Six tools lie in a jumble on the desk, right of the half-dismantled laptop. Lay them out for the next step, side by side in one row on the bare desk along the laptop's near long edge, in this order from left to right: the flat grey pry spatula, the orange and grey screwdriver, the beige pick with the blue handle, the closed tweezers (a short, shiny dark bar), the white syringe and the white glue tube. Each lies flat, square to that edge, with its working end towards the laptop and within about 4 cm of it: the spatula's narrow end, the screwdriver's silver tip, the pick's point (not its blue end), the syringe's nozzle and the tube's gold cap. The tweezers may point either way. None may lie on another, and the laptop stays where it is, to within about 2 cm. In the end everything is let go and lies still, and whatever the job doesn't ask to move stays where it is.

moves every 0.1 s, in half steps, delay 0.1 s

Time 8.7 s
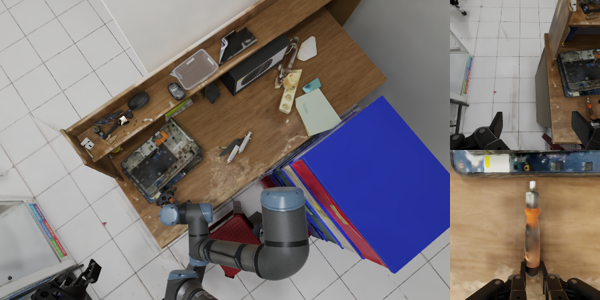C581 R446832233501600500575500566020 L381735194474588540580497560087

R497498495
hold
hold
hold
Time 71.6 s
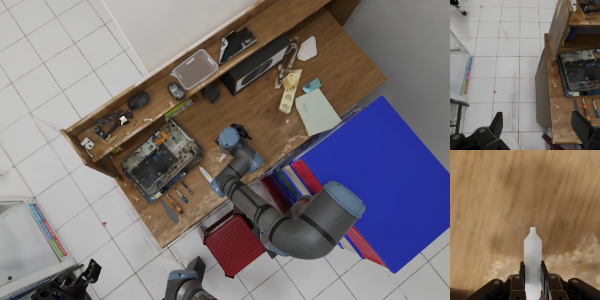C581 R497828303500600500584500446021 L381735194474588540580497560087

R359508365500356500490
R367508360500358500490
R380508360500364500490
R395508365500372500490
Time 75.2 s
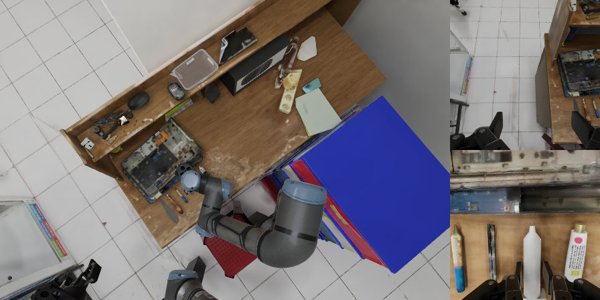C581 R464835265500600500574500567031 L381735194474588540580497560087

R498446502
R498458502
R498474500
R498484500
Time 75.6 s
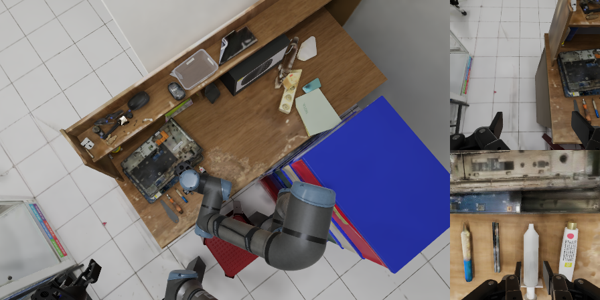C581 R464829265501600500574499567032 L381735194474588540580497560087

R498490500
R498494502
R498494502
R498496502
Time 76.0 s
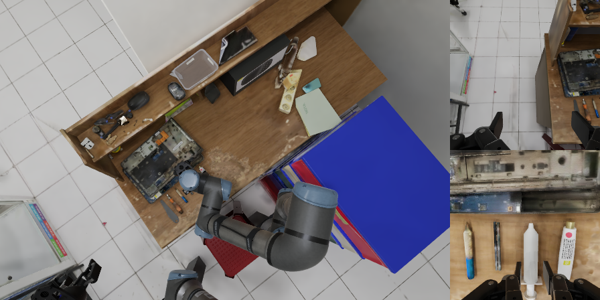C581 R464828265501600500574499567032 L381735194474588540580497560087

hold
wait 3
R497488491
R489452472
R481404444
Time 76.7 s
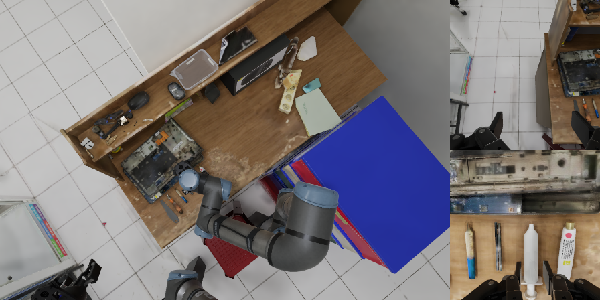C581 R464827265500600500574500567032 L381735194474588540580497560087

R481356418
R489324399
R501320397
R511348413
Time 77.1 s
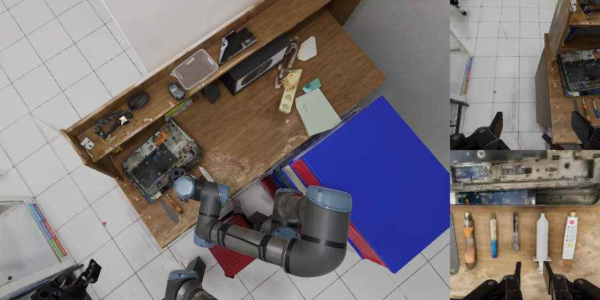C581 R462812257500600500574500567032 L381735194474588540580497560087

R512394439
R510436463
R505466481
R504484490
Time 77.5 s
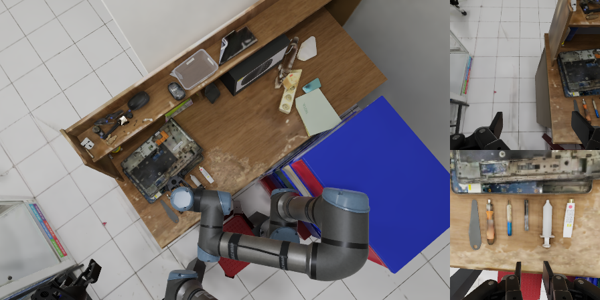C581 R463798248500600500574499567032 L381735194474588540580497560087

R501494494
hold
R498504502
R498506502
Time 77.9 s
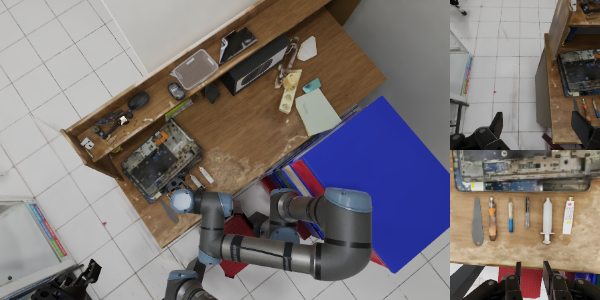C581 R463795247500600500574500567032 L381735194474588540580497560087

R497506504
R499506504
R500506502
R502504502
hold
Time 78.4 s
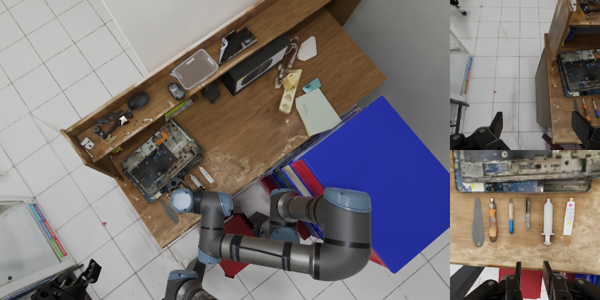C581 R463796247500600500574500567032 L381735194474588540580497560087

hold
hold
hold
hold
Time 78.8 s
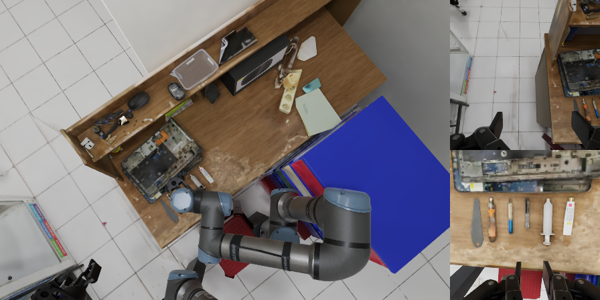C581 R463796248500600500574500567032 L381735194474588540580497560087

hold
hold
hold
hold
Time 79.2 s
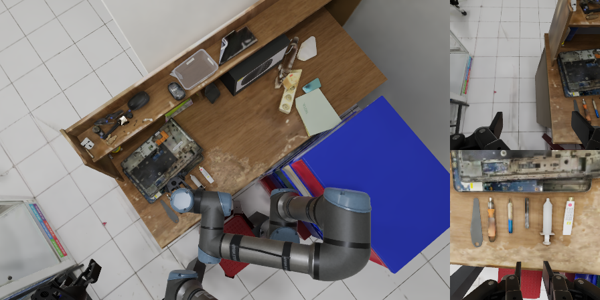C581 R463796248501600500574499567032 L381735194474588540580497560087

hold
hold
hold
hold
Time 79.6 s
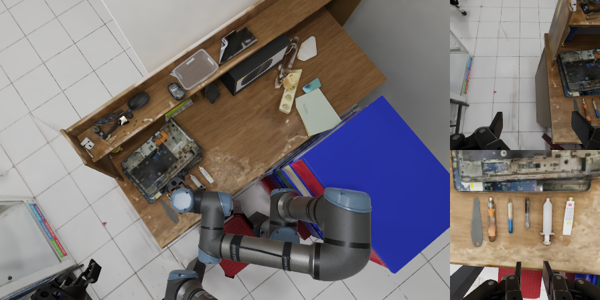C581 R463796247501600500574499567032 L381735194474588540580497560087

hold
hold
hold
hold
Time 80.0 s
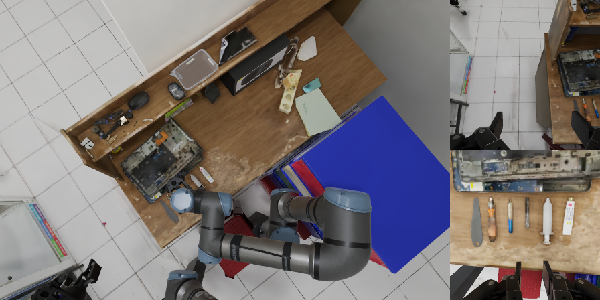C581 R463796247501600500574499567032 L381735194474588540580497560087

done
